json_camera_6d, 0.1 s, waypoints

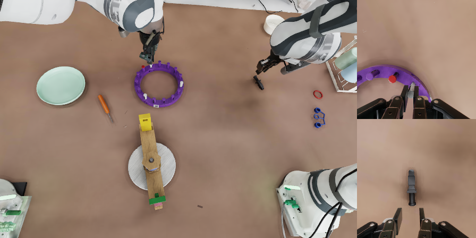R 375 -220 831, -15 30 94, -90 36 -25, 32. L -120 -252 793, -12 40 91, 37 -83 41, 13. Camera 706, 10 -39 -92
{"right": {"position": [0.375, -0.220, 0.831], "rotation": [0.417, 0.882, -0.218, -0.897, 0.362, -0.254], "gripper": 0.032}, "left": {"position": [-0.120, -0.252, 0.793], "rotation": [-0.923, -0.383, 0.048, 0.367, -0.835, 0.410], "gripper": 0.013}}

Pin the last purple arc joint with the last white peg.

{"right": {"position": [0.376, -0.220, 0.832], "rotation": [0.413, 0.885, -0.213, -0.898, 0.358, -0.255], "gripper": 0.031}, "left": {"position": [-0.121, -0.250, 0.798], "rotation": [-0.919, -0.390, 0.054, 0.377, -0.830, 0.411], "gripper": 0.000}}
